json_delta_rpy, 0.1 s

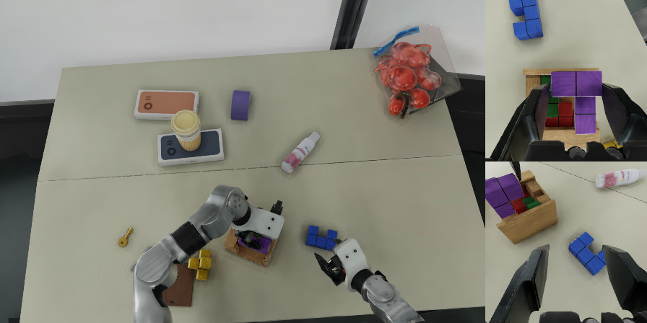R 278 -175 120, 68 51 -52, 60 -80 0, 49. L 302 -35 121, -19 -46 -87, -93 38 0, 47. Camera 48 -8 1058, 43 3 -90, 3 -100 -2

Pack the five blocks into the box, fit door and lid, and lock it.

{"right": {"grip": 0.62}, "left": {"position": {"x": 0.5, "y": 0.4, "z": -1.2}, "rotation": {"roll": -0.2, "pitch": 0.2, "yaw": -0.1}, "grip": 0.42}}
